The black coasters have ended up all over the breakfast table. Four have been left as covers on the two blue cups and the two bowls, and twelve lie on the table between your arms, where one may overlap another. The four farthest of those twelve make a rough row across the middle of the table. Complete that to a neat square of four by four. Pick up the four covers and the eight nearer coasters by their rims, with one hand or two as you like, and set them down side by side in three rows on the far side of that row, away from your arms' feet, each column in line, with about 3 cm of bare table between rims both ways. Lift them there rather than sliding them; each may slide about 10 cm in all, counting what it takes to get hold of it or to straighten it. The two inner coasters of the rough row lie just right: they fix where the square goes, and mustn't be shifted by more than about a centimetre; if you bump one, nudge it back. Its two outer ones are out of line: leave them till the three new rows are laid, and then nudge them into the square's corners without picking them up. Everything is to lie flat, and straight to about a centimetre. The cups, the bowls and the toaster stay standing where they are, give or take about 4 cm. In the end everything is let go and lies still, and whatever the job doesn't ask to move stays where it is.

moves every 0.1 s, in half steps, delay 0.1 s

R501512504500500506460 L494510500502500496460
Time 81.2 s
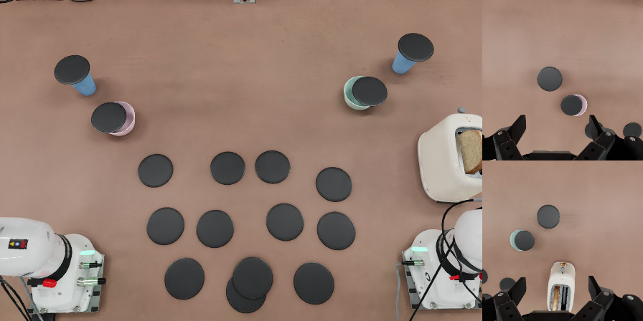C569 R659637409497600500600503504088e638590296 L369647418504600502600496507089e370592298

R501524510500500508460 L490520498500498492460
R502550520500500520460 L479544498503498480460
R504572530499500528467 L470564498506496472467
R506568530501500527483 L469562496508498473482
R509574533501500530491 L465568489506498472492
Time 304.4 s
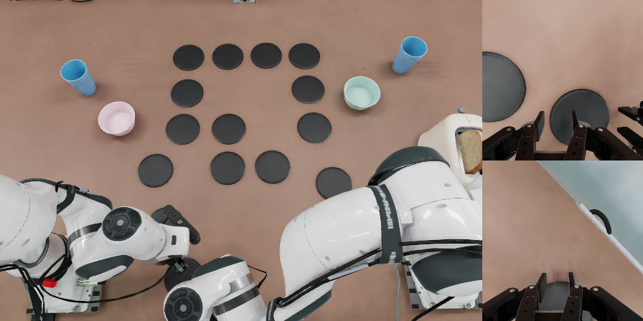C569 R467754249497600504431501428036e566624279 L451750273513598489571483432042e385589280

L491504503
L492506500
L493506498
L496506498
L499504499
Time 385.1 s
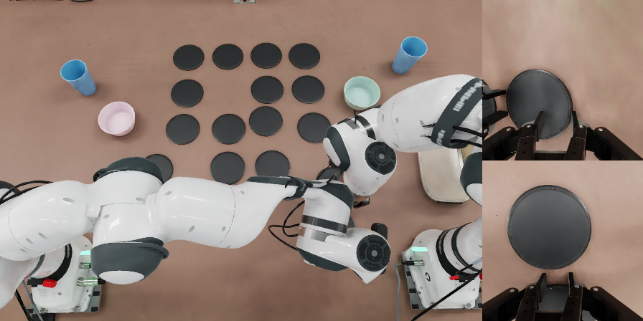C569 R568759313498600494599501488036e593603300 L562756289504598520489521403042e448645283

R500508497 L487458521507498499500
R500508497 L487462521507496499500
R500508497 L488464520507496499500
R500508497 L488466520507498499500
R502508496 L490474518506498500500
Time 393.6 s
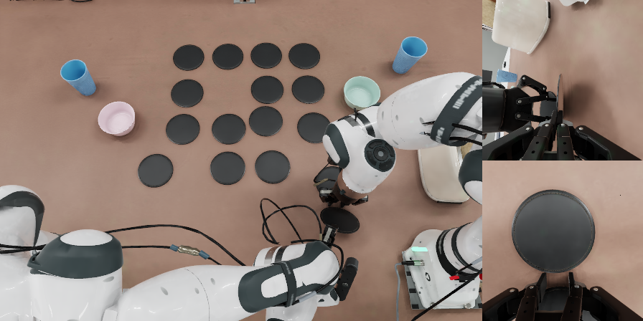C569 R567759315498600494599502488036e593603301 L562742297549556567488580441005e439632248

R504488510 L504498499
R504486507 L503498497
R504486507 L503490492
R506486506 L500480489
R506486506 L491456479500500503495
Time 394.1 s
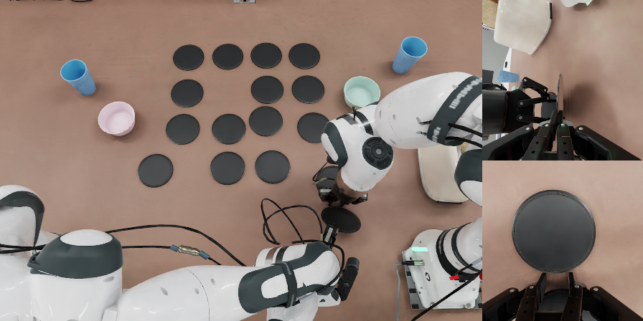C569 R567759315498600494599501488036e592604301 L563741297549556567489580442005e438631247

R506486506 L479434473
R504482504501496499500 L451430472501500507495
R501478501500492500500 L420436477501500510495
R500478500500492500500 L414458485500500511495
R504474499500484500500 L400478499500502511495
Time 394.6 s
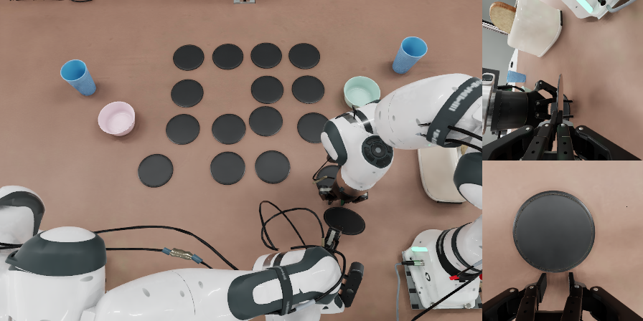C569 R567758316499600493599500489036e591604300 L559730293548555568491581442005e433624247

R508468500500478500500 L392490509503504511495
R510462502501474501500 L384498517503502511495
R506464503503480503500 L405500513501502507495
R508462503503478503536 L405498510
R513460502501472504536 L402496510498502504495
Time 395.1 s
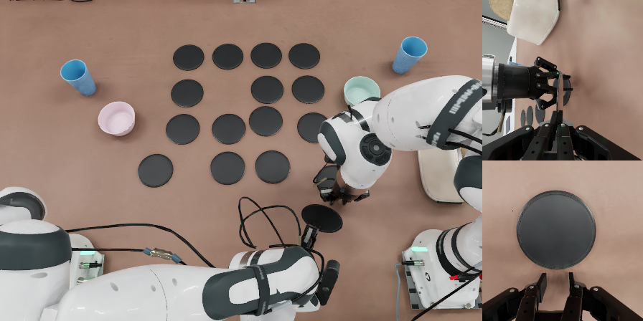C569 R569756316502600493600498501036e591604299 L544729295546556569487581443005e426614248

R516458502503466506536 L391496513500500506495
R511460500503474506523 L408496510
R513464499501476507511 L406494515
R517466495501476507500 L405492519
R523468495501472507500 L395494526500502503495
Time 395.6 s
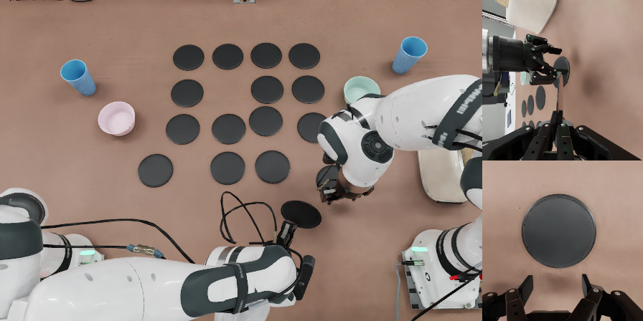C569 R571754317503600493598498519072e593602299 L528729299545556570486582444005e419607251

R524470494501476507500 L393494538500500506495
R520472492501482507500 L396494547500500506495
R516472493501486507500 L404494553
R511474495501490507500 L412494561498500504495
R509474495501492507500 L418494567
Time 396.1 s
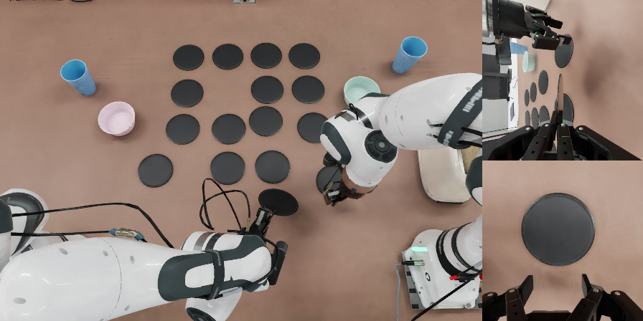C569 R573753317504600493596498527072e594602299 L514730309543555571484582445005e413602255

R509474495503496506500 L425496572497500506495
R509474495503496506500 L442496552
R504476496501498507500 L444498554496502504495
R496478498503502509500 L443498557496502504495
R493484504503502506500 L438502565496502504495
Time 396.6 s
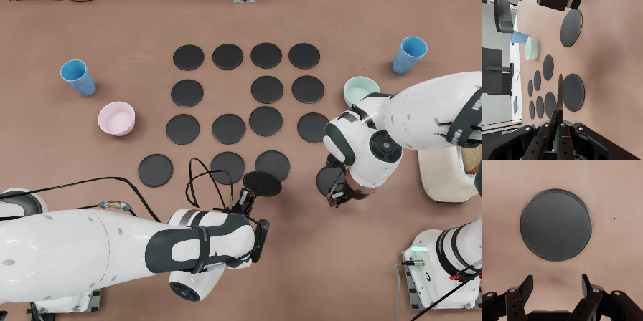C569 R575751315503600492595499530072e597600298 L505729322541554573483583448005e410599261

R491492505 L445502550493502504495
R493500504 L444504551493502504495
R496506501 L444502554493502504495
R499508499 L436504563493502504495
R501508499 L446504548490500504495
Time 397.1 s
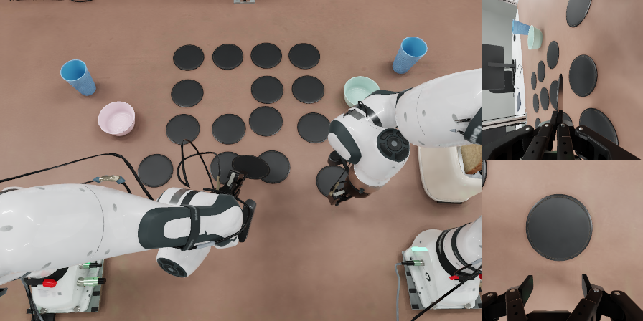C569 R574749316500600494596501529072e600598298 L495729336540554574481584449005e408597266

R501508499 L442504549490500504495
R501508499 L444502551491502505495
R501508499 L439504561493502504495
R501508499 L447504545491502503495
R501508501 L444504548491500503495
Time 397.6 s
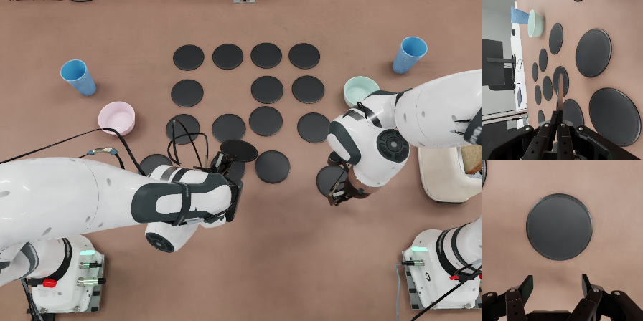C569 R574749316501600494596501529072e600598297 L487729347538554575480584449005e407596271

R501506501 L444504551493500504495
R501506504 L439504561493500504495
R500502506 L448504547493500504495
R497500506 L448506552493500504495
R496498507 L452504557493502504495
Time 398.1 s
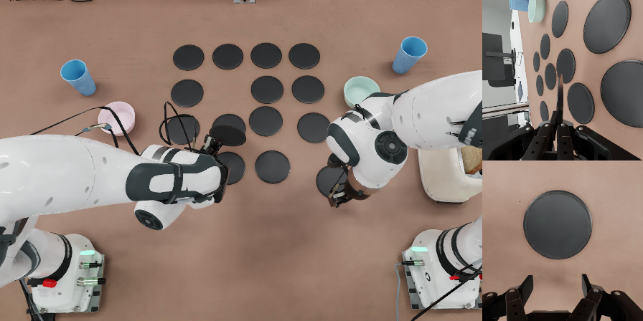C569 R574750315502600494596500530072e599599298 L479729359537554576479584450005e406596276

R497498506 L452506568493502504495
R500498503 L461506581493500504495
L474504591494498506495
L485508594496498507495
L500514596496500510495
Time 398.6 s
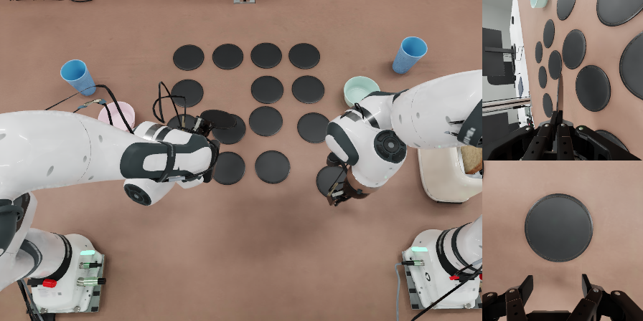C569 R574750316501600494596500529072e598599298 L473727374537554575479584450005e407597281

L510522595496500510495
L516528595496500510495
L515530571496500510495
L514532572496500510495
L515530574496502510495e547542546
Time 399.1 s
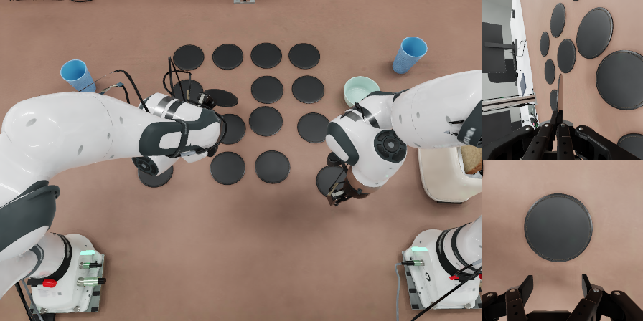C569 R574750316502600494596500529072e598599298 L475727391535554576478584450005e414601286

L515526585496502510495e540544559
L508524570494500508495
L504530571494500508495
L505536564496500510495
L510542557496502510495
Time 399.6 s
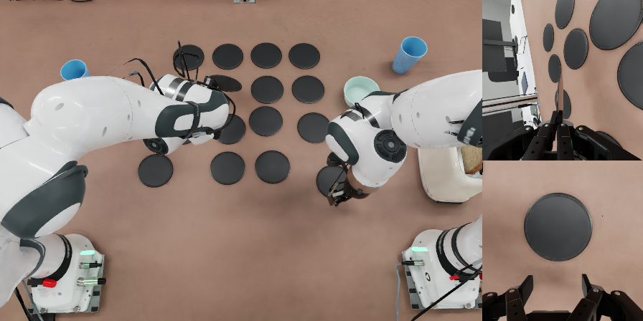C569 R574750316502600494596500529072e598599298 L478727405534554577477584451005e419607294

L509542544493502510495e520536550
L506550533493502510495e514534550
L501550524493500507495
L494548520494500508495
L494542514496500510495
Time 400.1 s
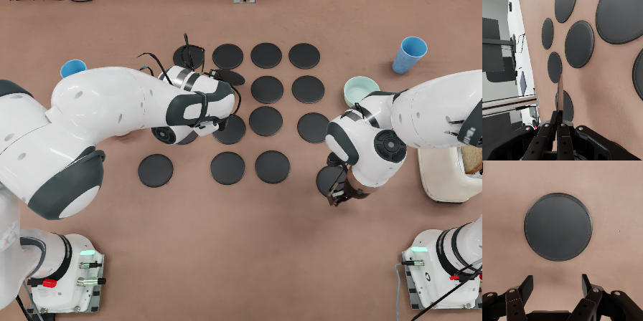C569 R574750316502600494596500529072e598599298 L480732412533555577477584451005e422612300

L497540511496502510495
L497534506496502510495e501514527
L496536504497502508495e495512530
L491536503497502508495
L487534504498500507495
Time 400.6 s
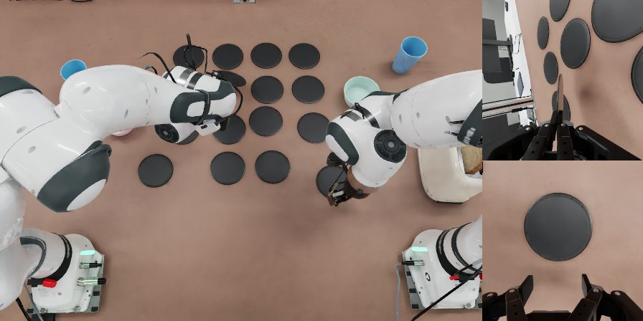C569 R574750316502600494596500529072e598599298 L481736413533555576475583450005e423614303

L489530503498500507495
L490526501498500507495
L492524500498500507495
L492522500498500507495
L492520500498500507495
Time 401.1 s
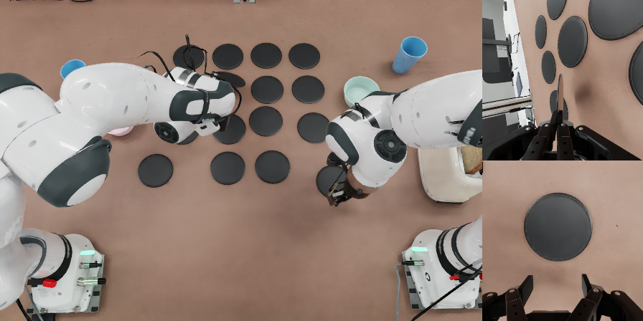C569 R574750316502600494596500529072e598599298 L481737413533556576475583450005e422614305

L490520501498500507495
L491518503497498506495
L494514503
L497508500
hold
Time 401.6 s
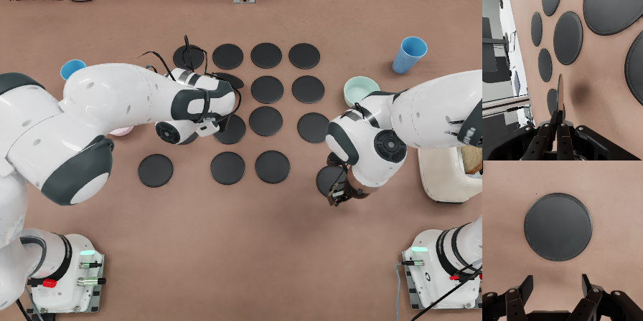C569 R574750316502600494596500530072e598599298 L479740413531556576473582450005e423615306

L502500496
L502498496
hold
hold
L497498500
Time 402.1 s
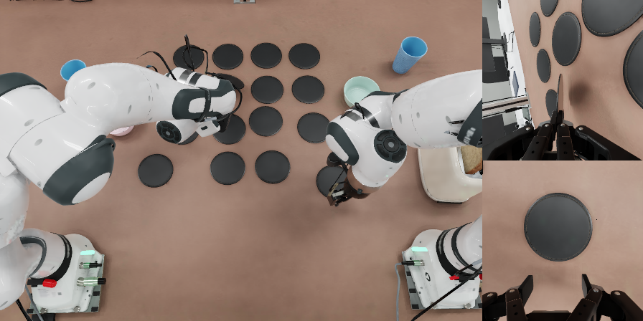C569 R574750316502600494596500530072e598599298 L480740413531557576473582449005e423616306

L497498500
L497498500
L497498500
L497498500
R496500504500504503460 L497510500
R491500508498508504460 L497522500
R481500521494520508460 L497528500
R470498532491530511460 L499532499
